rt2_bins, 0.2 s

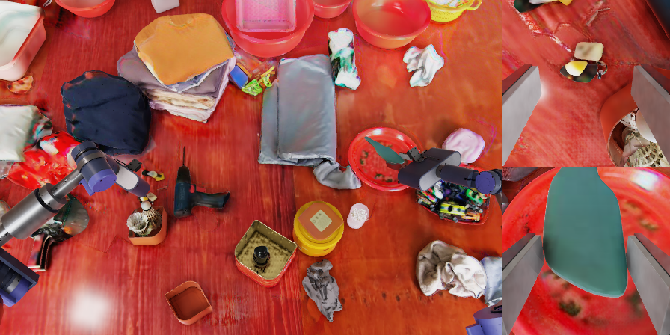R 621 -470 96, 59 42 -69, 57 -82 -1, 47. L 549 301 119, 20 -14 -97, -59 -81 0, 51. Camera -20 -24 1284, 47 0 -88, -3 -100 -1

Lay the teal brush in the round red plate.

0 131 118 125 129 128 126 137 128 128 128 128 128 128 110
